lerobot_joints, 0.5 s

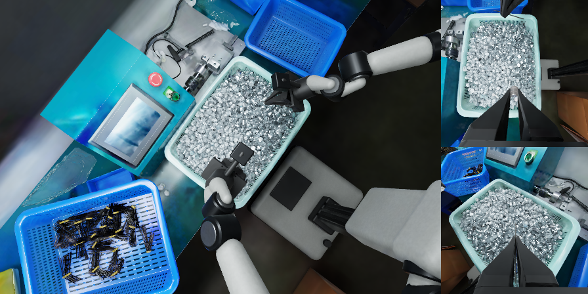R joints -47 63 -62 -121 70 24 4, 447 -73 218, 50 57 -65, 67 -73 -12, 2. L joints -90 54 -98 -91 47 2 -52, 419 137 255, -1 -56 -83, -100 0 1, 13. Camera 427 189 1003, 7 -9 -99, -80 -60 0
{"right_j1.pos": -46.8, "right_j2.pos": 62.6, "right_j3.pos": -62.2, "right_j4.pos": -121.0, "right_j5.pos": 69.5, "right_j6.pos": 23.9, "right_j7.pos": 4.3, "right_grip.pos": 3, "left_j1.pos": -90.1, "left_j2.pos": 54.2, "left_j3.pos": -97.7, "left_j4.pos": -90.7, "left_j5.pos": 47.4, "left_j6.pos": 1.6, "left_j7.pos": -52.2, "left_grip.pos": 14}

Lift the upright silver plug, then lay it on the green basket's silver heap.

{"right_j1.pos": -49.2, "right_j2.pos": 63.6, "right_j3.pos": -59.4, "right_j4.pos": -112.3, "right_j5.pos": 73.5, "right_j6.pos": 32.6, "right_j7.pos": 1.5, "right_grip.pos": 0, "left_j1.pos": -91.2, "left_j2.pos": 48.0, "left_j3.pos": -98.2, "left_j4.pos": -90.1, "left_j5.pos": 45.7, "left_j6.pos": 9.3, "left_j7.pos": -49.2, "left_grip.pos": 0}
